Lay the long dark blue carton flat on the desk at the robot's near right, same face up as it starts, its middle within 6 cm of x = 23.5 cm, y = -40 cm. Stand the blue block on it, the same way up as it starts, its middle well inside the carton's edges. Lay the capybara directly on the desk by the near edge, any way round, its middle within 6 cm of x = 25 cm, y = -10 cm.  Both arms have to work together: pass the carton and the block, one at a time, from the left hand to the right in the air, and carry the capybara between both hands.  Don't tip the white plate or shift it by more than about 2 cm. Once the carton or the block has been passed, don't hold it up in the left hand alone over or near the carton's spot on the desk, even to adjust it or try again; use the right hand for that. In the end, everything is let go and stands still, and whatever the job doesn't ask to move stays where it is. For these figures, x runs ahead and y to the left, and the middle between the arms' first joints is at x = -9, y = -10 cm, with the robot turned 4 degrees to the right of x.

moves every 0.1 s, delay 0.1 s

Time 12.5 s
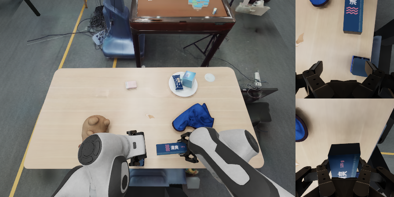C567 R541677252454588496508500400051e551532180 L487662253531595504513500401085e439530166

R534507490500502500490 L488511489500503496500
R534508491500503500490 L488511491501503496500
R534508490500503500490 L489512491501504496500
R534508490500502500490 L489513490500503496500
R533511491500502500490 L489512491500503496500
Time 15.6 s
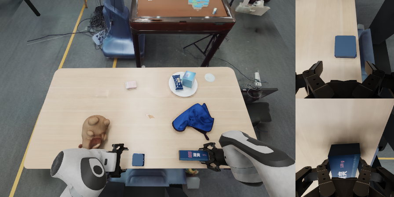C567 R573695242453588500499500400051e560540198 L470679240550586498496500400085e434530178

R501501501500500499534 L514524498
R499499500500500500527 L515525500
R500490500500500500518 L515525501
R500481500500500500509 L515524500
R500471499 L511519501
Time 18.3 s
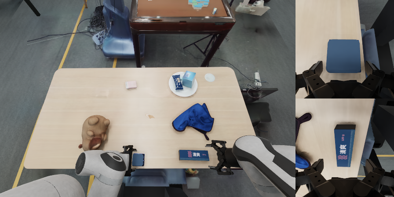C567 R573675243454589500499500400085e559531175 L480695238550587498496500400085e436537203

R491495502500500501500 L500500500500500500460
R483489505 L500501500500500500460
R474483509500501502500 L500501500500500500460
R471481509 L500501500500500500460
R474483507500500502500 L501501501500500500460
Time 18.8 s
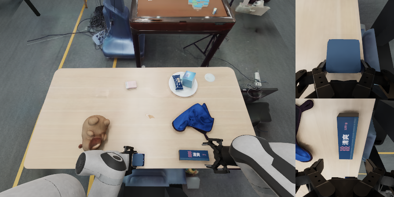C567 R566670245452588500498500400085e557530171 L480695238550587498496500400061e436538203

R474483508500500502500 L501501500500500500460
R473483508500501503500 L501501500500500500460
R474483509 L500502500500501500460
R473482509500501502500 L500496500
R473482508500501502500 L500489499
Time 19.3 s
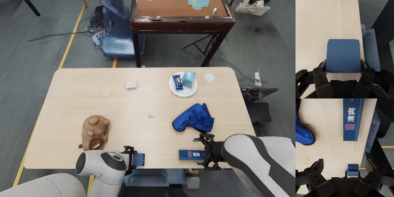C567 R552661249449586501498500400085e555529163 L480695238550587498496500400060e436537202

R474483508 L500486499
R469480511500501502500 L504472501
R463477512500501504500 L507463505
R462482512500500503500 L514463513
R467491509500500502500 L519473515
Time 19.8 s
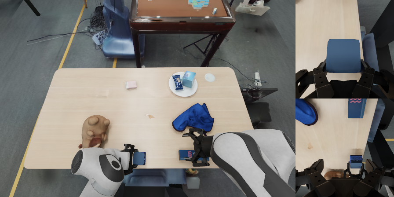C567 R536650254445583501497500400085e554529158 L483683241550586499496501400060e436532189

R471498508500501502500 L523483519
R482499507 L514489513
R484509505 L513491512
R484519503 L518492515
R476526503 L527487525
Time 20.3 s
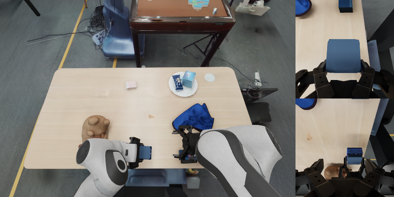C567 R525650256443582502496499400085e553529159 L491675249550586498496500400060e436531184

R484517503 L517493516
R487516503 L511496511
R487519503 L512495511
R483525502 L516492515
R485522503 L508497507
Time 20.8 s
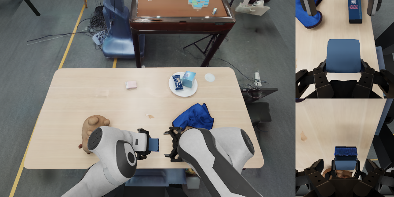C567 R516661256443582501496499400085e550529168 L501671258551586498496500400060e437532189

R490513504
R492511503 L498501498
R492512501
R493509502
R495507502
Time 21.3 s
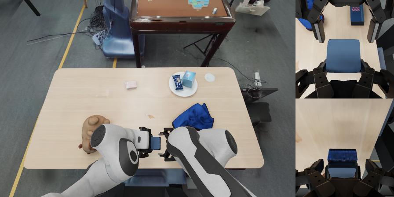C567 R512667257443582501496499400085e547531175 L502671259550586498496500400060e437533190

R496507502
R495508502
R494508502
R496506502
R498503502
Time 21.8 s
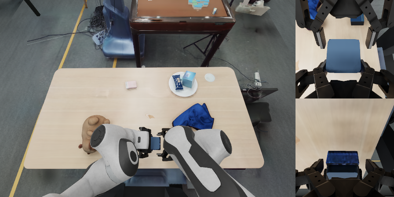C567 R509670257443582501496499400085e546531178 L501671259550587498496500400060e437533190

R499502502
R499501502
R499502501
R500502501
hold
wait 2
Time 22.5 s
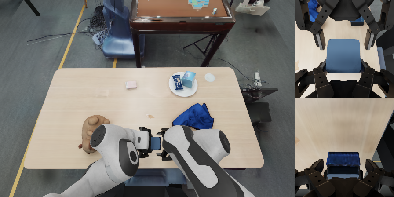C567 R509671257443582502496499400085e545532179 L501671259550587498496500400060e437533190

hold
hold
R500500500500500500460
R499501500500500500460
R499501500500500500460
R500500500500500500460
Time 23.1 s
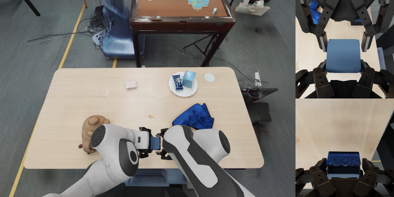C567 R509671257443582502496500400067e545532179 L501671258550587497496500400060e437533190

R500500500500500500460
R500500499500500500460
R500500499500500500460
R500500499500500500460
hold
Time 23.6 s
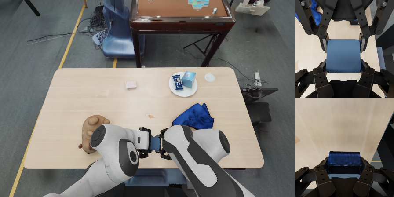C567 R509671257443582502496500400059e545532179 L501671258550587497495500400060e437533190

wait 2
L501499501500499500525
L500498501500499500525
L499497501500499500525
L497496500500500500518
R505499501 L490488498500501500509
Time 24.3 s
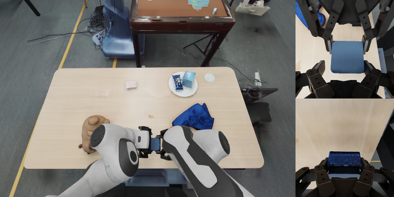C567 R509671257443582502496499400059e545532179 L502669259550586499497500400080e437532188

R510499500 L483479497
R518501497 L476473497
R521501495 L475474497499500501500
R522501495 L475478499
R521501495 L473479500498499501500
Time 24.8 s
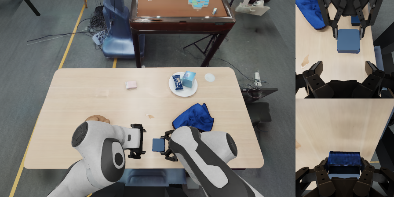C567 R516672255443582502496500400059e547531178 L493657260550586499497501400085e435530174

R521501495 L470481500
R521501495 L469482500499499502500
R521500495500499500490 L469484501
R521501494 L468485501499499502500
R521501495 L467487501
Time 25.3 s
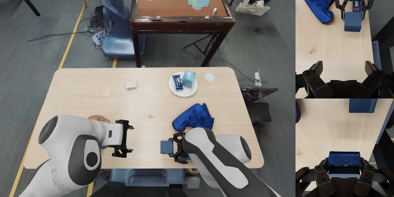C567 R527673252444583502497500400059e550531177 L477646262548587500500501400085e433529162

R521501495 L465491502499499502500
R521501495 L466495502499499502500
R521501495500499501490 L465498502499498502500
R521501495 L464501502
R522501495 L464504502499499501500
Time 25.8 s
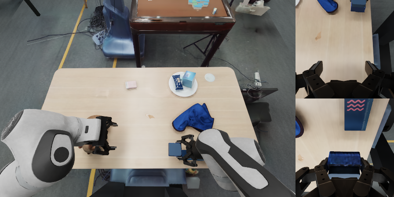C567 R537674250443582502497500400059e552531177 L461642265546589502503500400085e433530158

R521502495 L465507502499499501500
R521502495 L465508503499499501500
R522503495 L465507504499499501500
R522502495 L465507504499499502500
R522502496499499500490 L466508503
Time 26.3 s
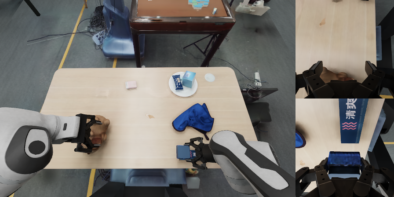C567 R547674247443582502497500400059e555531177 L442644267544590503507500400085e431529161

R522502496 L466508503499499501500
R522502496 L465508503499499501500
R521504495 L465510503499499501500
R521506495 L468513503499499501500
R521507496500499500490 L467515503499499501500
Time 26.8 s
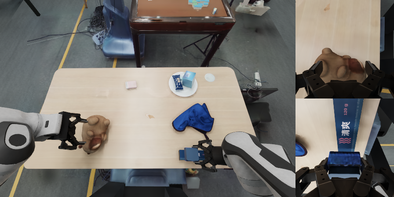C567 R558676244443582501498500400059e557532179 L425647270542591504510500401085e427529168

R519511497 L468519503
R515514498 L471522503499499501500
R513517498 L472524503
R509517500 L473526503500499502500
R505515501 L474525503
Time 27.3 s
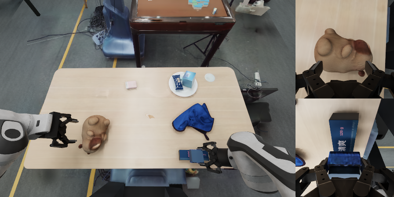C567 R566683242443582500499500400059e559535186 L408657273540592505513500401085e421530179

R502514502 L477525501
R501510502 L486517501
R502506502 L488514501499500500500
R502503501 L490513500500499501500
R502503501 L488515500
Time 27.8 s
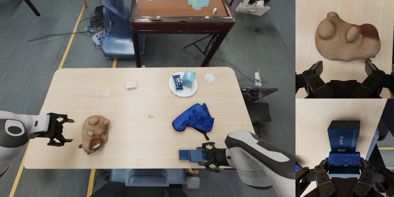C567 R566687242443582500499500400059e560537191 L400664274538592506514500401085e417531187

R501504501 L490513499
R501503502 L494509500
R501503502 L495508500
R502502501 L496508499
R502502501 L496508499
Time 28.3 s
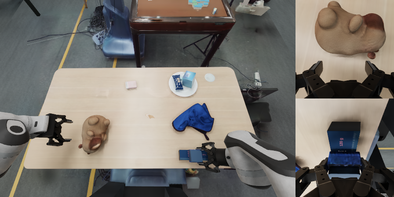C567 R566688242443582500499500400059e560537192 L395668275537593506515500401085e414533191

R502502501 L495508499
R501503501 L495508499499500500500
R501502501 L498506499
R500502501 L500504498
R500502501 L501503498
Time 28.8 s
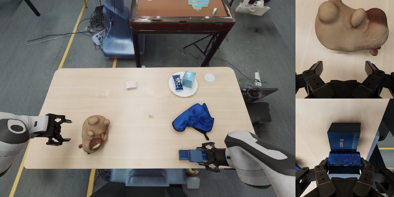C567 R566688243443582501499500400059e560537193 L393670275537593506515500401085e413534193

R501502500 L501503498
R501502500 L501502498
R501502500
hold
hold
R501502500500499500526 L500501500
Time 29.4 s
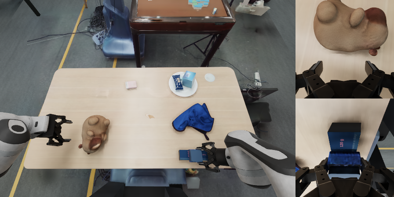C567 R566688243443582501499500400059e560537193 L393671275537593505515500401085e413534193

R501503500500499500526 L500500501
R501501500500500500526 L499500502500502500500
R500497500500500500519 L499500503
R500483501500500500510 L498500503500502500500
R499473499 L499500502500503499500
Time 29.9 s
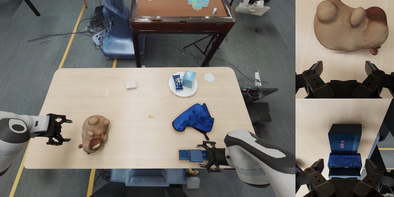C567 R566688243443582500499500400085e559537190 L393671275537593505513500401085e413534194

R492466500 L499500502
R485466500500500499500 L499500502
R481469502 L498500502500502500500
R474480505499500498500
R469491506499501498500 L499500502
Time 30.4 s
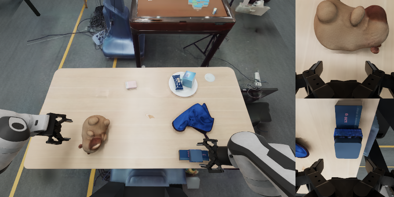C567 R560673245444583501499500400085e557531177 L393671276537593504510500400085e412534195

R464498507 L499501502500502499500
R477498504
R480496504501501499500
R476499505500501498500 L499499501500501500500
R462499508 L499499501
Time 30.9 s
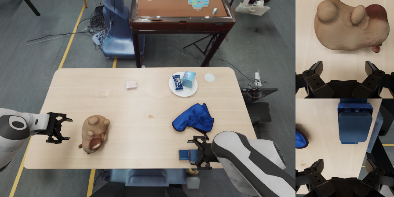C567 R546672248446584501498500400085e554530174 L392671277538593503508500400085e412535196

R474499506
R480499505501501499500 L499500501500502500500
R477500506500501498500 L499501501
R462500508 L499501502
R474500506500501498500
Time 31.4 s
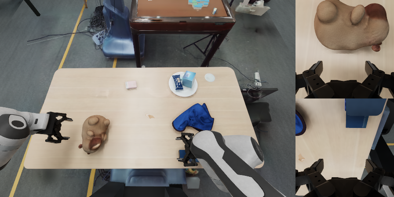C567 R529671252449586500498499400085e550530174 L392671277538593502506500400085e411535196

R481500507 L499500502500502500500
R477499507500501498500 L499499502
R462499509 L499500502500502500500
R474500507
R480501506500501499500 L499500501500502500500
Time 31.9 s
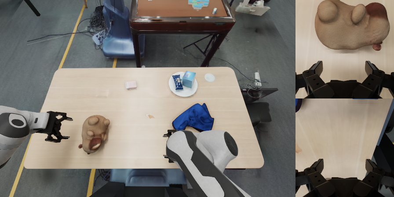C567 R517671255451587501497499400085e546531176 L392671278538593502504500400085e411535197

R478500508 L499500502
R462499510500500498500 L499500502500502500500
R474500507
R481500506500501498500 L499500501500502500500
R478499508 L499499502
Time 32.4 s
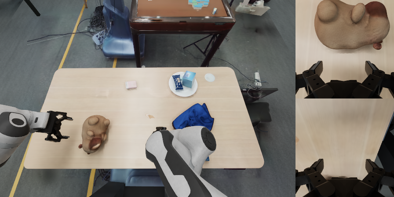C567 R504672259453588501496499400085e542532180 L392671278538593501502500400085e411536197

R463499510500500498500 L499500502500502500500
R474501506
R480501506500501498500 L499500501500502500500
R478499508 L499500502
R464499511500500498500 L499500502500502500500
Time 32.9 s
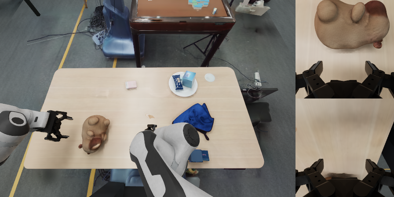C567 R491672262455589502495499400085e538534183 L391671279538593500500500400085e411536198

R475500507
R480500507500501498500 L500500501500502500500
R477498508500501498500 L499499502
R463499510 L499500502500502500500
R475501506
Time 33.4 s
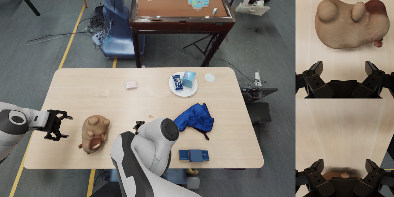C567 R476671266458591502495499400085e533536187 L391671280538593499498500400085e410536199

R481501507500501498500 L500501501500502500500
R478499509 L499500502
R465498510500500497500 L499500502500502500500
R475500507
R487500507 L500500501
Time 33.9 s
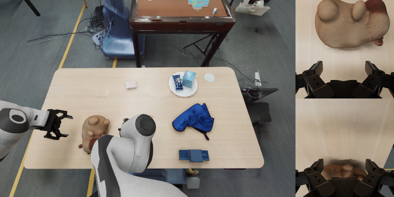C567 R461672269460592502494499400085e528540192 L391671280538593498496500400085e410537200

R488498506 L500500501500501500500
R483499505500500499500
R485500504 L500500501
R492499504 L500500501500501500500
R495498504500500499500
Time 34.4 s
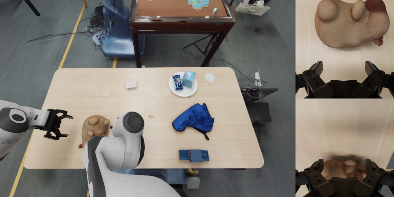C567 R454672271461592502494500400085e524542194 L391671281538593498495500400085e410537200

R494499503
R493500503 L499500501
R493500503500500499500
R494499503 L499500500500501500500
R496498502
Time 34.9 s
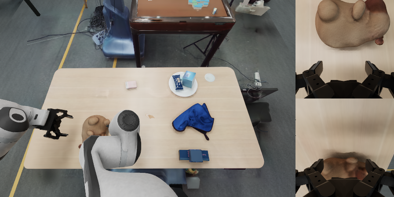C567 R451672273462593502494500400085e523543195 L390671281538593498494500400085e410537200

hold
R502499501
hold
hold
hold
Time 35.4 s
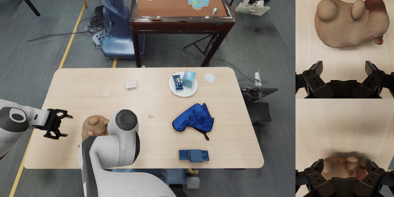C567 R450672273463593502494500400085e522544196 L390671281538593498493500400085e409537200

hold
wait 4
R499514500500500499485 L502513500500500500485
R498527500500500499485 L503526500500500500485
R492538501500500500488 L508538501500500500488
R487537503 L513537501
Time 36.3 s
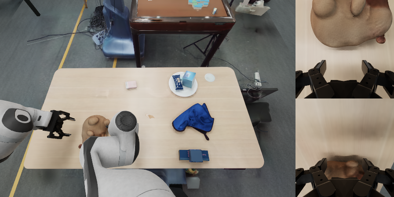C567 R450678272464593502494499400071e520546198 L391678280538592497493499400071e408539203

R486531504 L514531502
R482519504 L517518500
R477508503 L521509500
R478499503 L520500500
R485500502 L515499500
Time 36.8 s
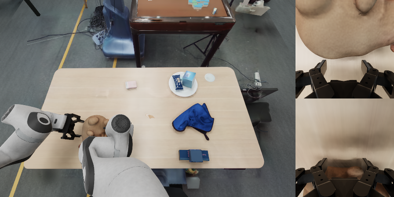C567 R441689273463593502494499400070e514554205 L399689280538592497492499400070e407543210

R491503502 L511500498
R488502502 L512500499
R489499500 L512498499
R489498500 L513497499
R490492500 L513492499
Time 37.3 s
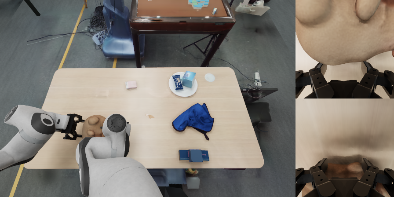C567 R439689274464593502493499400070e512555204 L401689280537593498494500400070e409542209

R490487499 L513487499
R490477499 L512478499
R490472498 L512473497
R490470497 L512472497
R491472497 L512474497
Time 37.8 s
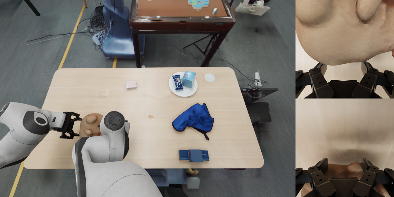C567 R439681274464593502493499400070e514552202 L401680281537593498494501400070e411539204

R491484498 L512486497
R490494498 L512496498
R490501499 L512502498
R490500500 L511501499
R489497500 L511499499
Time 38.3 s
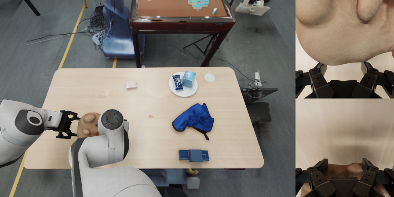C567 R439676274464593501493499400070e516548199 L401675280537593498494500400070e413536200

R490497500 L511499499
R490498500 L511499498
R490498500 L511499498
R500498497 L521499496
R511498495 L532500494
R523498492 L544500491
R526497491 L547500490
R523497491 L544499490
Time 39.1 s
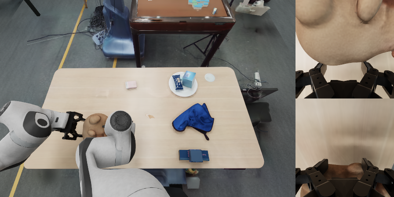C567 R450677272464593501493499400070e520545197 L413675278537593497493500400070e416535198

R522497491 L543499491
R523497491 L544500491
R523497491 L544500490
R524497491 L544500490
R523497491 L544499490
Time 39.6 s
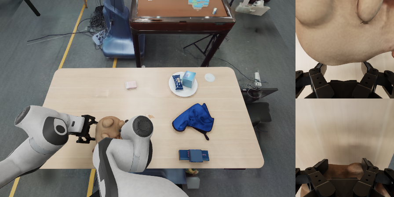C567 R467677268464593502493499400070e528540193 L430676274537593497493500400070e421533194

R523498491 L543500490
R523498491 L544500490
R523497491 L543499490
R523497491 L543499491
R523497491 L543499490
